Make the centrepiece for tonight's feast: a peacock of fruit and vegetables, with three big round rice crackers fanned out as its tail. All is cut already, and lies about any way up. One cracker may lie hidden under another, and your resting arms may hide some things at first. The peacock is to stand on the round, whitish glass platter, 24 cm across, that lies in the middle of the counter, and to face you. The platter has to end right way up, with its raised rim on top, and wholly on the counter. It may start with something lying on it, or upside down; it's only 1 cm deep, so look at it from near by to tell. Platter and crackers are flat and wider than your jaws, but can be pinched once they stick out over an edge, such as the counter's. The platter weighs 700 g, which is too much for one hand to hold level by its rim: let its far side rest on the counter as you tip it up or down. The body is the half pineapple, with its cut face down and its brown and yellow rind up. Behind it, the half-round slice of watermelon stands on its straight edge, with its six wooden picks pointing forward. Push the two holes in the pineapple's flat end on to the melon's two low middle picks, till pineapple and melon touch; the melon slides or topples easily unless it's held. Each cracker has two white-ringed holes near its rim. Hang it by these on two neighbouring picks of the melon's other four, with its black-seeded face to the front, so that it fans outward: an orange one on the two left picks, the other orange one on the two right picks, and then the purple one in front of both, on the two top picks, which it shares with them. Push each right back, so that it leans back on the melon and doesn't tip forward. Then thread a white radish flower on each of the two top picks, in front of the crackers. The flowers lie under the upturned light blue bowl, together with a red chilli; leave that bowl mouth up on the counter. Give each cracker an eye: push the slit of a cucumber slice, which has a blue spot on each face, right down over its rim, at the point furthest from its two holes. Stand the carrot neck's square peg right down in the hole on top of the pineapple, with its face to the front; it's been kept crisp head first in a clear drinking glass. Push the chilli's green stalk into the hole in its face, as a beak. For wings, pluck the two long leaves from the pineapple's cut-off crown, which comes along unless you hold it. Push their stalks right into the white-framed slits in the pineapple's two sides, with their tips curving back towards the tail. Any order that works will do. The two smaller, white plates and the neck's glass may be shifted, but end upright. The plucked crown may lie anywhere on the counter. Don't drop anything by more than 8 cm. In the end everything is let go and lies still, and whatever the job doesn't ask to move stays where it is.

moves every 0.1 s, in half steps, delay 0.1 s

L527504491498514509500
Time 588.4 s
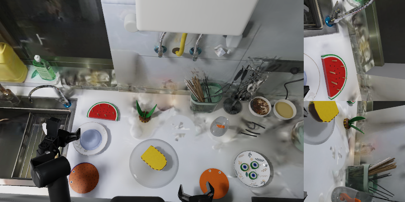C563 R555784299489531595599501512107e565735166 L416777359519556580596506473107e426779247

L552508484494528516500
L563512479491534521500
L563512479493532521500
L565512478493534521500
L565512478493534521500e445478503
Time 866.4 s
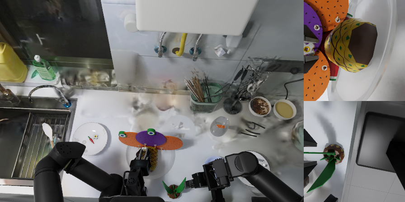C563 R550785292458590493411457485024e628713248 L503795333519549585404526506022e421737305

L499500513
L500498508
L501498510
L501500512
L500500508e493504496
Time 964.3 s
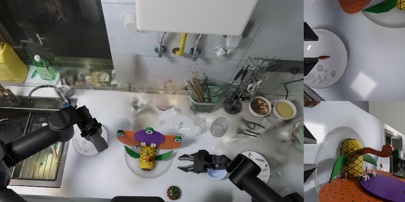C563 R543803320414551509511501599034e623729251 L445781346499600504418501443029e384710287

L471566508496490499500
L482544503496494499500
L486536502496496501500
L487536506498496501500
L486536504
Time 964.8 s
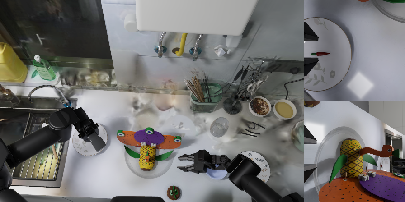C563 R543803320414551509511501599034e623729251 L440793348500600502422501438029e384714287

L490528503498498501500
L494522502
L496518501498498499500
L496516501
L496514499
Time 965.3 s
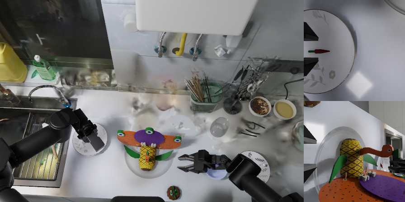C563 R543803320414551509511501599034e623729251 L437799349500600501423500436029e385715288

L498512499500498500500
L498512501
L498514501
L498510499
L499504498
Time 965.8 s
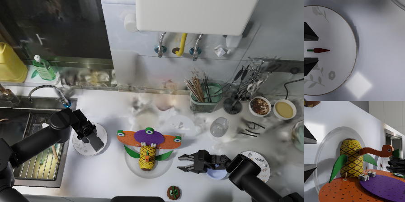C563 R543803320414551509511501599034e623729251 L436801349500600501424500435029e385716288

hold
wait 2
L501516498
L499528498498500501500
L499532496
L499522498
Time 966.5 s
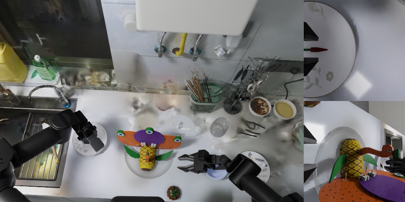C563 R543803320414551509511501599034e623729251 L436805349500600500424500435029e386717289

L501518496
L501516498
L501516498
L502514499
L502514499
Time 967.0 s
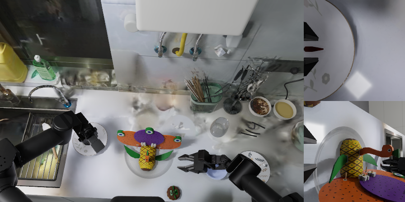C563 R543803320414551509511501599034e623729251 L436809349500600500424500435029e387719289

L500514500
L499510498
L501506498500500500471
L502502499500500500471
L502502499500500500483
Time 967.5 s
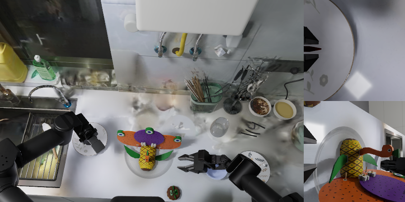C563 R543803320414551509511501599034e623729251 L436811349500600500424500435013e387720289

L502502499500500500492
L502502499500500500492
L502500499500500500492
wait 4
R497494490500510500500 L507472494499502498492
R494486479500520500500 L511442493501504496492
R493484467500522500500 L510424499502502493492
R493482465500526500500 L531444485506508484492
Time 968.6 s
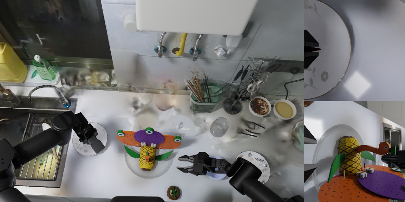C563 R543801318416551518521500598034e625725247 L437804347501600499424501436009e385718288

R494480464498530501500 L552464471509514473492
R497488474498518501500 L536482474505512482492
R495488474498518501500 L534486474507510481492
R494482477498528501500 L551484467509514473492
R493488475498518501500 L532490473505510482492
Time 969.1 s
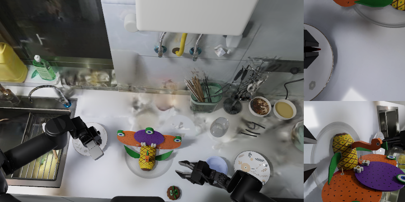C563 R541796313422550538543499590034e628717240 L448797341521598505419520445009e380716282

R482490463498518501500 L534488474506512484492
R470484452500530500500 L551484467508516475492
R473490455496518501500 L534490474505510482492e491512482
R471494454497516503500 L529490476506508484492e491512482
R467494453500526500500 L545486469508514477492
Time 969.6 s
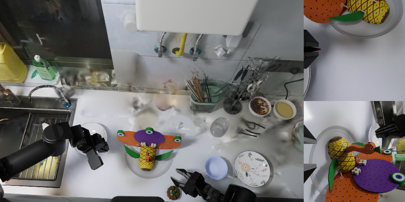C563 R536793305431550553561499579034e629712237 L459794334538592508419538455009e378717278

R463496448497518503500 L536488474505512482492
R462496450497518503500 L534488474505510482492
R461500446498526501500 L545486469508514477492
R461500448497520503500 L536490472505512482492
R480502472497508503500 L538488471505512480492
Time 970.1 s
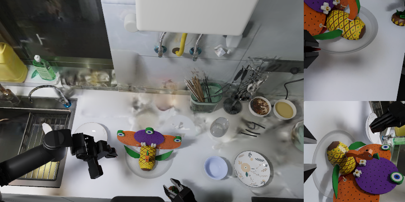C563 R529792295444550566576498565034e628717236 L469791328555583508423554467009e376718275

R495502491 L550484464507514473492
L534490472504510482492
L534490472506510484492
L549484468510514475492
L536490472504512482492
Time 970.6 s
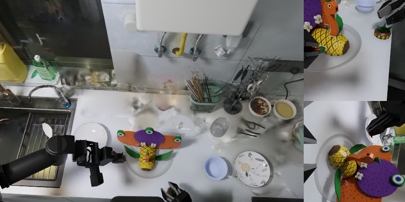C563 R526792291445550567578500563034e628720236 L481788320572569506433572479009e376720274

L536492472504512484492
L551486466510516475492
L536490472505512482492e506520500
L534490472504510482492e507524502
L547484469508514475492
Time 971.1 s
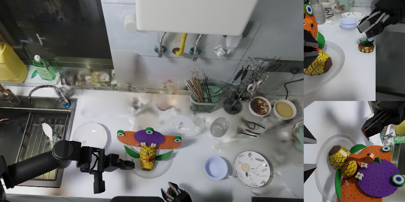C563 R526792291445550567578500563034e628720236 L491785312584555500446583491009e378724276

L536492474505512482492
L530492480505508486492
L530490481504508484492
L532490479504510484492
L525494485505508488492
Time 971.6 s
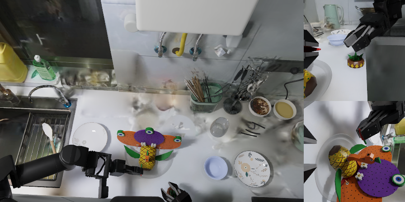C563 R526792291445550567578500563034e628720236 L501782305592540494460592500009e381728278

L513496494502504493492
L506498509
L505500517
L505496517
L504496515501500498492
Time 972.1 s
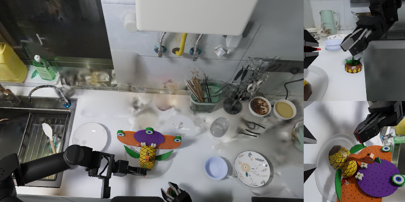C563 R526792291445550567578500563034e628720236 L504781305593536492464593502009e383730280

L504496515
L504498515
L504496515501502498492
L501496512
L501498510
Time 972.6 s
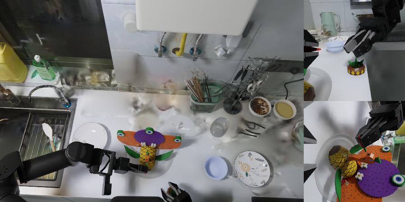C563 R526792291445550567578500563034e628720236 L505781308593534491466594503009e385730282

L500498506
L499498504
L499498504
L499498504
hold
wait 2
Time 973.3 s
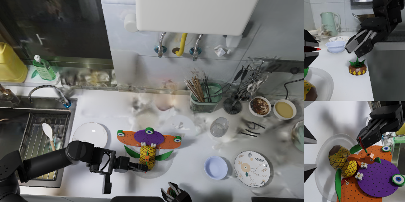C563 R526792291445550567578500563034e628720236 L505781309594534491466594503009e385730283

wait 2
L500500506
L499498513496498501492
L501498510
L502500508
L502500506
L500498508
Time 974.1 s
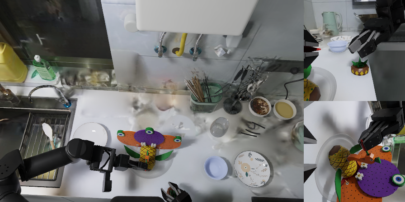C563 R526792291445550567578500563034e628720236 L505781311593535491465594502009e386730283

L501498510
L503500510
L503500510498500499492
L501500510
L499502511
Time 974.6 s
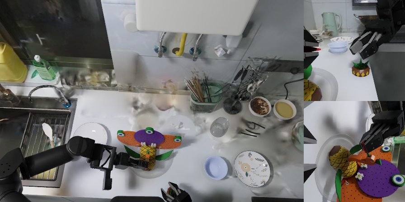C563 R526792291445550567578500563034e628720236 L505780312594534490466594501009e387730285

L498502509
L498504507
L498504507
L497504505
L499504504
L499504504
L497504505
L497504505
L499504504
L499504504
L497504505
L497504505
L499504504
L497504497
L497506490
L496506486502500501492
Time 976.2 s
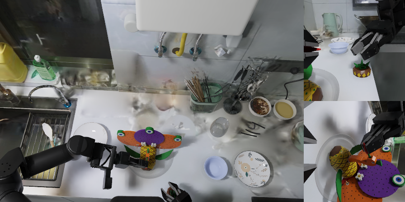C563 R526792291445550567578500563034e628720236 L505780313594534490466594501009e387730285

L497504490
L499502490
L499504488
L498504484502500499492
L498504484
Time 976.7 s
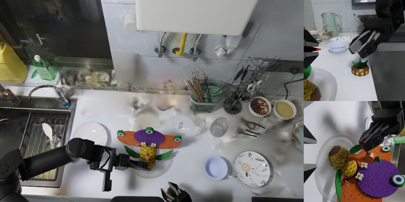C563 R526792291445550567578500563034e628720236 L505781311594534491466594503009e386730284

L499502488
L500502492
L499504496
L499504496
L499504496
L499504496
L499502496
L499502496
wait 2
L500502500501502502492
L501502504
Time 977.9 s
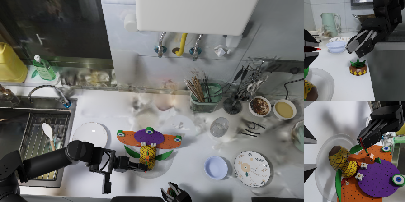C563 R526792291445550567578500563034e628720236 L505781309594534491466594504009e385730283

L502500508500504500492
L502500508500506500492
L502498508
L501498504
hold
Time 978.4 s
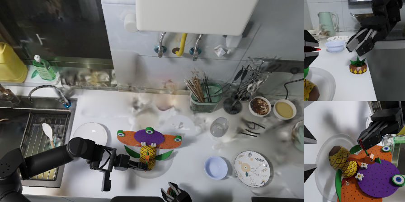C563 R526792291445550567578500563034e628720236 L505781310593535488466594505009e387730284

hold
L503496503
L504494507
L504496507
L501498504
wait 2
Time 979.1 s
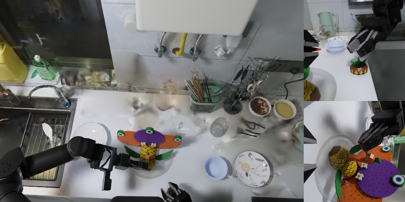C563 R526792291445550567578500563034e628720236 L505781311593535488466594505009e387730285

L501498504
L502498506
L502498508498500501492
L502498508
L501498510498500501492
L501498510
L501498510498500501492
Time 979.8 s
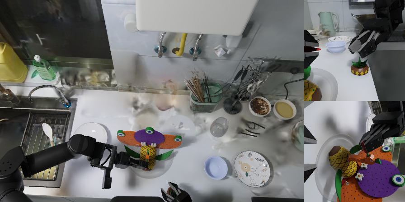C563 R526792291445550567578500563034e628720236 L505780312593535487465594503009e388730286

L503500510
L502500508
hold
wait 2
L501500504498500499492
L500500508
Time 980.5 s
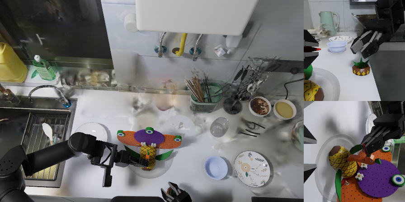C563 R526792291445550567578500563034e628720236 L506780314593535487465594502009e389730287

L501500512
L501500512
L500500508
L499500504
hold
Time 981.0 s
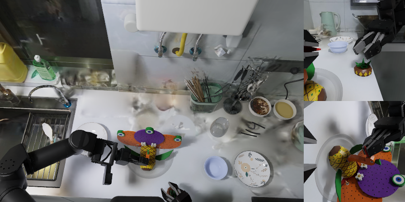C563 R526792291445550567578500563034e628720236 L506780316593534487466594501009e390730288

hold
L501500502
L501500504
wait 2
L501500502500498500516
L501500502500498500516
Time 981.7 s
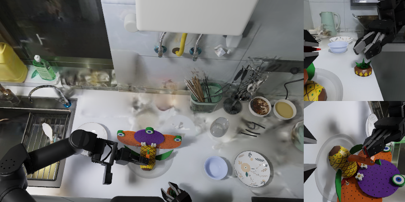C563 R526792291445550567578500563034e628720236 L506780316593534486466594501009e390730289

L500500500500500500512
hold
hold
hold
hold
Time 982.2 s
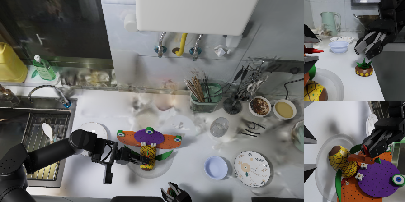C563 R526792291445550567578500563034e628720236 L506780316593534487466594501023e389730288

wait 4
L472490495500500500509
L443480488500500500509
L435478491501498502506
L457484493
L464486491500500500519
L466486489500502500519
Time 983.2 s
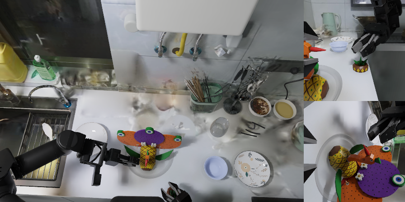C563 R526792291445550567578500563034e628720236 L494776314593534487465594501034e383726282

L469488492500500500512
L475490492
L479494493
L482494495
L486494495
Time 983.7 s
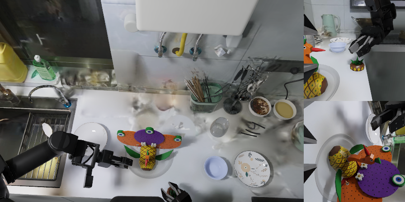C563 R526792291445550567578500563034e628720236 L488774312593534487466594500049e379723278

L489496497
L489496497
L489496497
L489496497
L493496498
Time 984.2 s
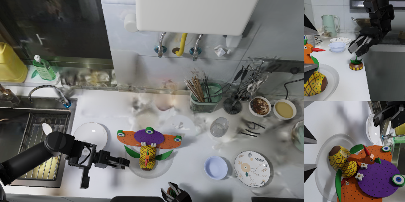C563 R526792291445550567578500563034e628720236 L485773311593534487466594500049e378722276

hold
hold
hold
hold
hold
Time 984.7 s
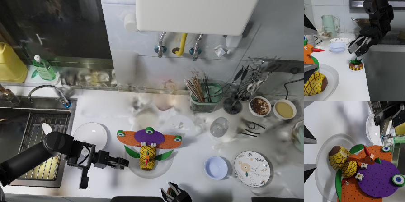C563 R526792291445550567578500563034e628720236 L484773311593534487466594500049e377721275

hold
hold
hold
hold
hold
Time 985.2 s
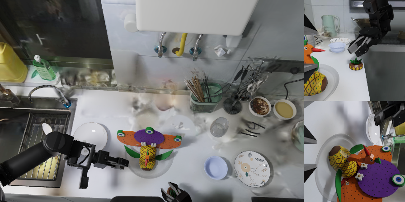C563 R526792291445550567578500563034e628720236 L484772310593534487466594500049e377721275

hold
hold
hold
hold
hold
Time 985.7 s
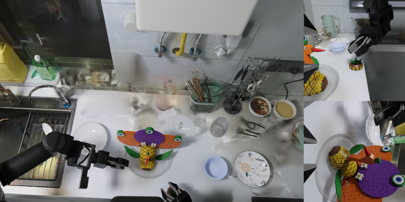C563 R526792291445550567578500563034e628720236 L484773310593534487466594501049e377721275

done
